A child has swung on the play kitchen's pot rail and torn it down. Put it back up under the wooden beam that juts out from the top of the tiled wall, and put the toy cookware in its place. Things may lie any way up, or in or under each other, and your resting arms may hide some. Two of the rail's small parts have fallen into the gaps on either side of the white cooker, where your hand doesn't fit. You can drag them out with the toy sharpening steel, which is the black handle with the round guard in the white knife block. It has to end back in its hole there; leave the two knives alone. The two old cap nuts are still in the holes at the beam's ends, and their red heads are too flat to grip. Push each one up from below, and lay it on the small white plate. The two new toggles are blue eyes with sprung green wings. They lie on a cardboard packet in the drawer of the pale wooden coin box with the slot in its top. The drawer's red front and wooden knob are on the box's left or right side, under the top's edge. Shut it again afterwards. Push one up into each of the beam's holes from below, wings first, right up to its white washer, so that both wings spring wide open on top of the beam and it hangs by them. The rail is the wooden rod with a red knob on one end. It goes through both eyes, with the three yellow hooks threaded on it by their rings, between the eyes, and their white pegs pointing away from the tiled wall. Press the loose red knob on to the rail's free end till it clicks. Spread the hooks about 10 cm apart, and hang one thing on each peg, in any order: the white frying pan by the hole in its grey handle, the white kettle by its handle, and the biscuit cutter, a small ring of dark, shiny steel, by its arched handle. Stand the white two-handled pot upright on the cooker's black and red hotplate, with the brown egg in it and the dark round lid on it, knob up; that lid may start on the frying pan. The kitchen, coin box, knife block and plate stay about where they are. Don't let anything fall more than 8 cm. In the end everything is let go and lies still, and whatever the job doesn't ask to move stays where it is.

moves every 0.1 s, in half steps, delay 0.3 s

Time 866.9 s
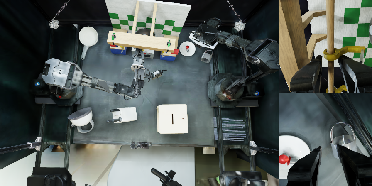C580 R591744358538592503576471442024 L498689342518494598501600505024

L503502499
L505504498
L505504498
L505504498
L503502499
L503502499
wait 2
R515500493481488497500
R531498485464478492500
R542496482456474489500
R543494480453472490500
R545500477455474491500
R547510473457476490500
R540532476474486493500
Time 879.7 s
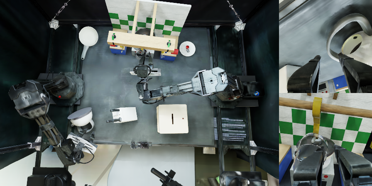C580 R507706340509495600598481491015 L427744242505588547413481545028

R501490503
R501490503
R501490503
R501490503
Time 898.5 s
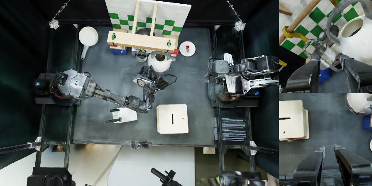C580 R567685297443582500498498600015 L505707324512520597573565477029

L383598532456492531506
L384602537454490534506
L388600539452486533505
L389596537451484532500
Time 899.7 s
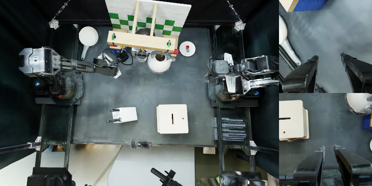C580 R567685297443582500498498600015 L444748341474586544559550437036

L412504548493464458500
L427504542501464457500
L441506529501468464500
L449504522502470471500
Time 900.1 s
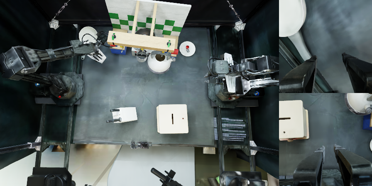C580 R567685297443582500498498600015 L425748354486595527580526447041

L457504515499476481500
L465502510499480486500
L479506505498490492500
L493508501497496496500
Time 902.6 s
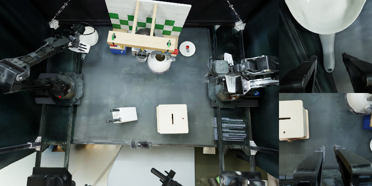C580 R567685297443582500498498600015 L411750362506596528595503470041

L498532499
L496524498
L496516498495498502460
L499512497496500500460
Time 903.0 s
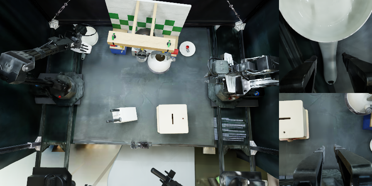C580 R567685297443582500498498600015 L412757364507596528595502469041

L499510497496498500474
L499510497497498501475
L499510497497500501475
L499510497497500501475
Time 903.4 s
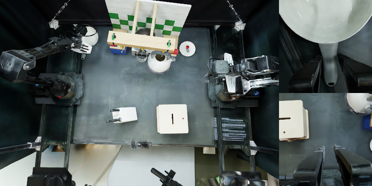C580 R567685297443582500498498600015 L412757364507596528595502469026

L499512497
L499510497
L500512496
L500512496
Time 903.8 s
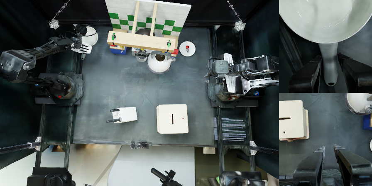C580 R567685297443582500498498600015 L412757364507596528595502470026

L500510496
L499510497
L500512496
L500510496
L500510496
L503480499
L505448503498500499490
L508440507
L509446509
L510470508
L510488508
L510498508
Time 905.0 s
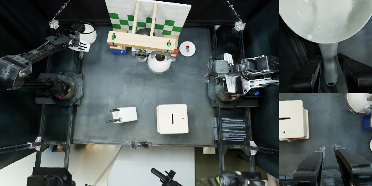C580 R567685297443582500498498600015 L411750364506596527595502470026

L510500508
L510500508
L510502508
L511500508
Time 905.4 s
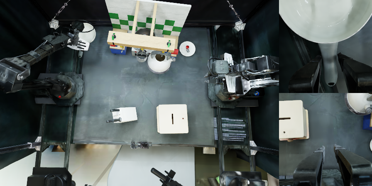C580 R567685297443582500498498600015 L411747364506596527596502471026

L508502507
L506504506
L506504506
L507504504
L506504506
L506504506
L506504506
L505504503
L507504504
L505506503
L505504503
L505504503
L506504506
L505504503
L505500491497518514490
L504492480493534530490
L508488473490544540490
L506486469489544542490
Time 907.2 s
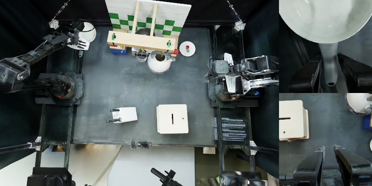C580 R567685297443582500498498600015 L411746364506596527595503469026

L504488468488544543490
L503486470488544543490
L504484468489544544490
L504484468488544546490
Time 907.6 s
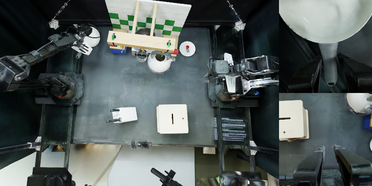C580 R567685297443582500498498600015 L412744359491597523582520447026

L508482468489544544490
L510480469491544545490
L516476470494546545490
L519476469495546543490
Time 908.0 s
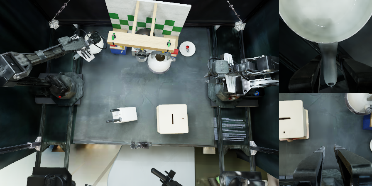C580 R567685297443582500498498600015 L412740352471593522557535426026

L525474470498546542490
L530474473499548540490
L537472474501550539490
L540472476502550538490
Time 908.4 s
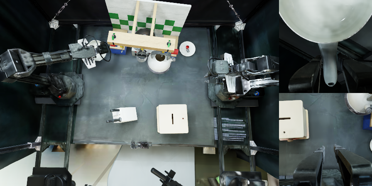C580 R567685297443582500498498600015 L414736347456585529524543413026

L549474477505550537490
L554474477506550535490
L559474475507552533490
L565476476507554533490
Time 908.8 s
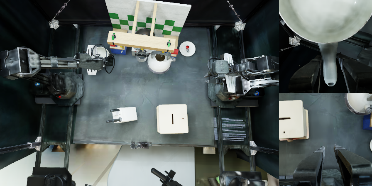C580 R567685297443582500498498600015 L420730342450574545487544411026

L568478476510554533490
L571478475511552531490
L573478474511552531490
L576478473511552531490
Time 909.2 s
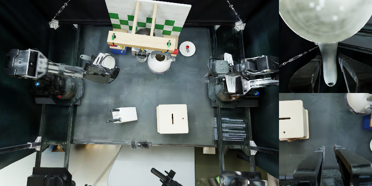C580 R567685297443582500498498600015 L431725338454563563450541423026

L577480471512552532490
L579478472513552530490
L580478471515552531490
L580480471516550529490
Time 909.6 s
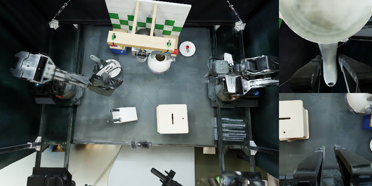C580 R567685297443582500498498600015 L443721334468552579422532447026

L581478469518550530490
L580478471518550530490
L575478470518548530490
L572480473517546527490
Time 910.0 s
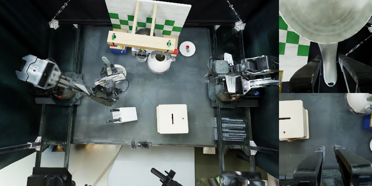C580 R567685297443582500498498600015 L457717329486542590405519477026

L555486507515532519490
L538492539511520513490
L522500555507508508490
L509502559504502505490
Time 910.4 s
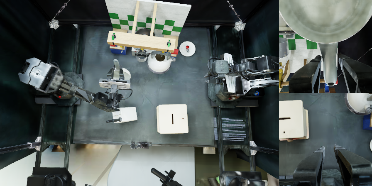C580 R567685297443582500498498600015 L469713325507533594400503506026

L503502536
L503502515
L501502503
L498502504
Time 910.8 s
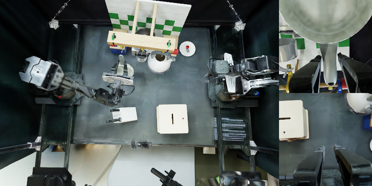C580 R567685297443582500498498600015 L474713332512531594401499513026

hold
L498502504
L498502504
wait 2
L498502504
hold
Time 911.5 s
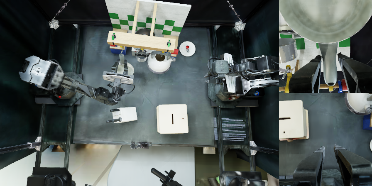C580 R567685297443582500498498600015 L475712332512530594401499513026

hold
L499504502
L499504502
L499502502
L496506511
L495506522
L496504520
L496500511
L498498508
L501500507
L502500513
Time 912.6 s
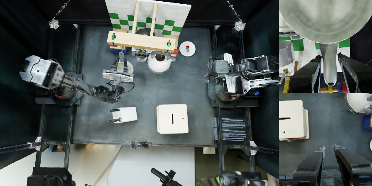C580 R567685297443582500498498600015 L474713335512530595401497513026

L501500514
L501504519499500502490
L501510523
L502510526
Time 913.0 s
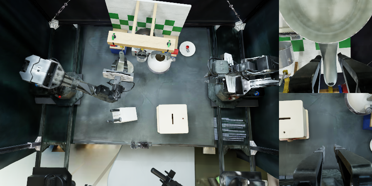C580 R567685297443582500498498600015 L474713336512530595401497513026

L504508527
L501508523
L501510519
L501510510
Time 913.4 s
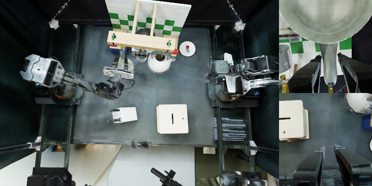C580 R567685297443582500498498600015 L475714340512530595401497514026

L500512504
L501508503
L499506502
L500502500
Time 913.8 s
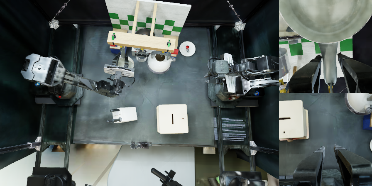C580 R567685297443582500498498600015 L475715342512530595401496514026

L502498496499500497490
L504498497
L502498496
L502498496
L504498497
L502498496
L502498496
L502498496
L504498497
L502498496
L504498497
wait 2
L502498496
L499500506505498498490
L498504512513498500490
L498506512511498501490
L497506510506498501490
L497502505502500501517
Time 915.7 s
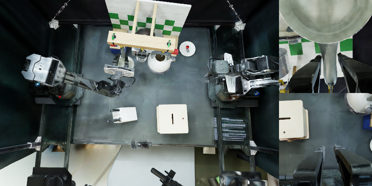C580 R567685297443582500498498600015 L475715342512528595401497513026

L497502501500502500517
L499502502500500500514
hold
hold
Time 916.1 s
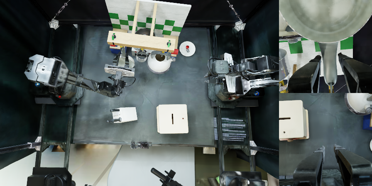C580 R567685297443582500498498600015 L475715343512525596401497513033

hold
L497494480
L495488459499500497500
L494488431
L495490413498502499500
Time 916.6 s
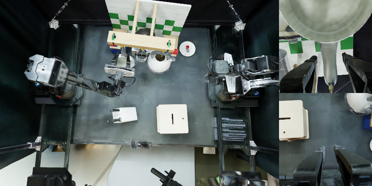C580 R567685297443582500498498600015 L475716343512525596401497513041

L483480411
L467472414496502498500
L456466430498502499500
L448466449
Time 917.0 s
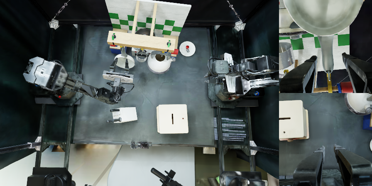C580 R567685297443582500498498600015 L473714333511525596401496513041

L453474465
L462480474
L476490485
L488496493
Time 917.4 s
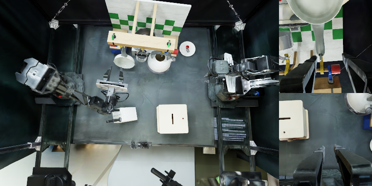C580 R567685297443582500498498600015 L466709321512525596401498513041

L494498499
L496498498
L496500498
hold
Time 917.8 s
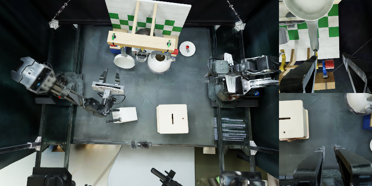C580 R567685297443582500498498600015 L463707319512525596401498513041

hold
hold
L496500498
hold
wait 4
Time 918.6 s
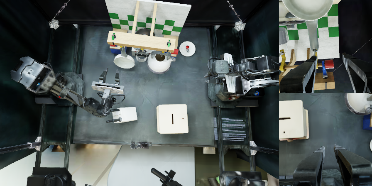C580 R567685297443582500498498600015 L463707319512525596401497513041

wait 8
R487502520516506491500 L499492511500496479500
R471506541534512480500 L497484521501494457500
R462508545547514473500 L496478528500492445491
R461508547552516471500 L494476531499490443491
R465506547553518474495 L493476533499490443490
R468504546554520477495 L494476531501490444494
R470500543554520480500 L493476530501490444492
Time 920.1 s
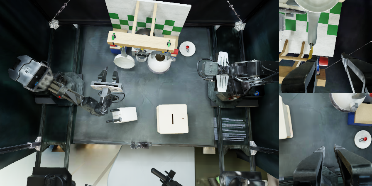C580 R563687304455587521504479598015 L462704321515522596403522511036

R469498540554520480500 L492476532501490444495
R471496537556520481500 L492474532499492443493
R475496534557520483500 L492476532501492444495
R477492530559520484500 L493476530502492442492
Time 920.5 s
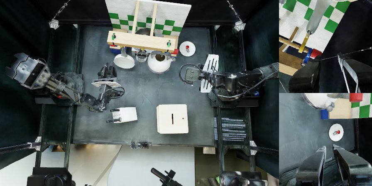C580 R558689313474581553509448585010 L461700326518517597416554506025

R477490530558520486500 L493476530502492442494
R478492531559520484500 L492476532500492441492
R482494533559520484500 L493476530500494441495
R485490531561520485500 L494480531500494445500
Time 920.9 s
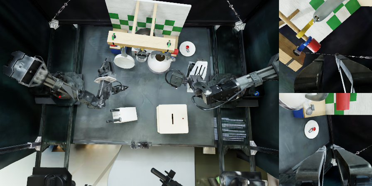C580 R553691319493560579508421561010 L460696330519510598440580503016

R485488528559518489500 L497482530499494447500
R489488524551516489495 L499488531498496453500
R491488520544514490495 L501490528498496458500
R496488516535510494494 L501494523498498470491
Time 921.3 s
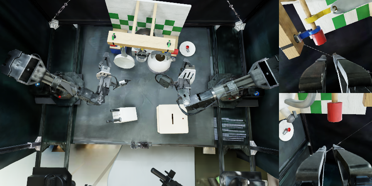C580 R549691324507530595502405530010 L459692334518505598472596501009

R498486512529508497500 L501494519499498477491
R502486505518504501500 L501496514499498486500
R505486503510502503500 L501498510500498491500
R506486501506500506500 L502500508
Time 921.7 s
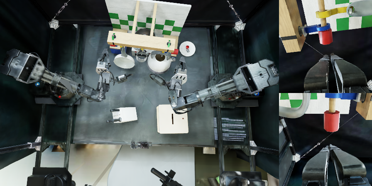C580 R547691327516506599495400507000 L459690338518502598494600499000

R508486502505500507500 L503500506
R508486502504500505500 L502502505
R508486502504500505500 L502500505
R508486502504500505500 L502500505
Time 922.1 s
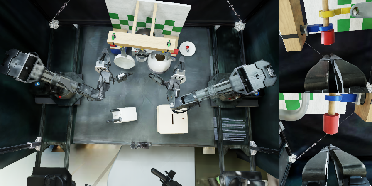C580 R546690328517502599495400503000 L459690338518502598498600499000

R508486502 L502500505
R508486502 L501502507
R508486502 L502500505
R506486501 L502500505
R508486502 L502500505
R508486502 L502500505
R508484518503498506500 L503500520
R509482537504498509500 L507500533
R508478543504498509500 L511498542498500495500
R505478541504498509500 L512494545499498493500
R496480525504498509500 L516496534501498494500
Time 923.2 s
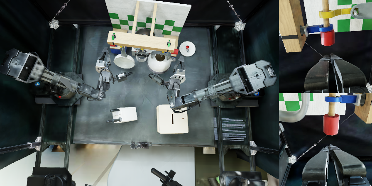C580 R546691329515501599495400502000 L459690340518502598498600499000

R489482512505498507500 L518500526
R489484503503500506500 L517500514
R490484501503500506500 L514498508
R492484502503500506500 L508498502499500497500
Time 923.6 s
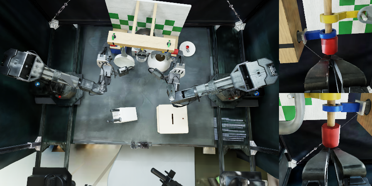C580 R545690335515501599497400502000 L460690346517502598499600499000

R490482501503500506500 L507500499
R490482501 L507500499
R487482502503498504500 L509498500
R490482501504496505500 L511500501
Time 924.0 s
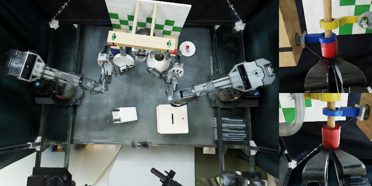C580 R544690335515501599497400501000 L460690347516501599499600499000

R491482500503496506500 L512500500
R493484501503496506500 L512500500
R494486499502496505500 L512500500
R494486499502496505500 L512500500
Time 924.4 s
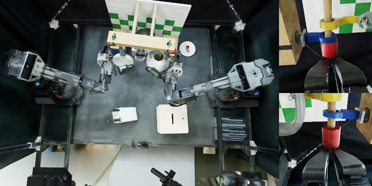C580 R543690335516501599496400501000 L460690347515501599499600499000

R494486499502496505500 L512500500
R496486500502496505500 L512500500
R494486499502496505500 L512500500
R495486502503496504500 L512498500
R495486502503496506500 L512500500
R496486500502496505500 L512500500
R494486499502496505500 L512500500
R494486499503496504500 L512498500
R494486499503496504500 L512500500
R495486502503496506500 L512500500
R494486499503496506500 L512500500
R495486502503496506500 L513498498
R505486496502496505500 L501500498
R515486490502496505500 L490500497
R521486475502496505500 L478502481
R526486457502498505500 L467502468
R523484433503498506514 L462500445500500500514
R521482416503500506509 L455500432500498500509
R525476416501500507526 L452494430500498500526
R530468421500500509520 L449492435500498500519
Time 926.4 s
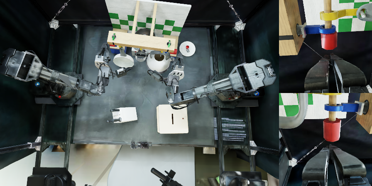C580 R545691331515501599496400502002 L457690343518502598500600499001

R527468437500500509523 L457490449498496499522
R524472452501500510513 L465490460498496499513
R517476473501500510507 L479494480498496499507
R511480488500500509500 L490496490
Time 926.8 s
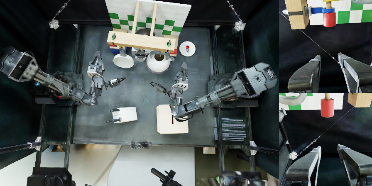C580 R549689316515501599495400502033 L450688330518502598500600498033

R509482496500500509500 L495498497
R508480498500500509500 L496498498
R508482498500500509500 L499498497
R508480498501500510500 L498498499
